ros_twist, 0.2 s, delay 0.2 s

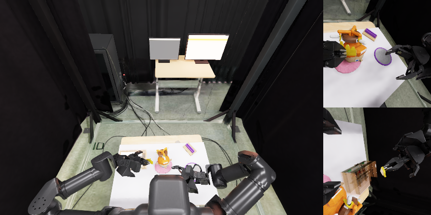R 262 -51 227, 24 91 -35, 97 -26 0, 84. L 332 105 273, 18 -74 -64, -80 27 -53, 4. Camera -42 38 1211, 68 -4 -73, -3 -100 2

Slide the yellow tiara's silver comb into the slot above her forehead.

right_twist: {linear: {x: 0.000, y: 0.000, z: 0.000}, angular: {x: 0.00, y: 0.00, z: 0.00}}
right_gripper: {position: 0.085}
left_twist: {linear: {x: 0.124, y: -0.117, z: 0.043}, angular: {x: -0.18, y: -1.01, z: -0.45}}
left_gripper: {position: 0.000}
